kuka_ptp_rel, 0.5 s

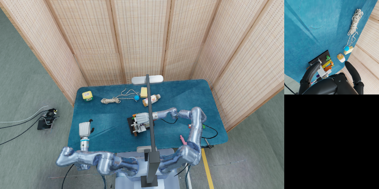R joints 67 -79 22 -78 -156 32 17, 372 27 151, 1 -1 -100, -23 97 -1, 17, tips -29 100 107, -50 113 131, -52 87 95, -55 85 65, -70 83 53. L joints -15 -72 11 -93 74 107 9, 332 409 206, 53 -50 -69, 82 7 57, 50, tips 25 94 124, 45 132 140, 38 76 82, 48 74 63, 62 70 51. Camera -181 36 1406, 54 -2 -84, -6 -100 -1

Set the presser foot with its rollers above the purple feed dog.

R: PTP_REL {A1 -0.28, A2 -0.81, A3 0.04, A4 0.63, A5 -0.14, A6 -0.03, A7 -0.33}
R: GRIP(0.0)
L: GRIP(52.6)
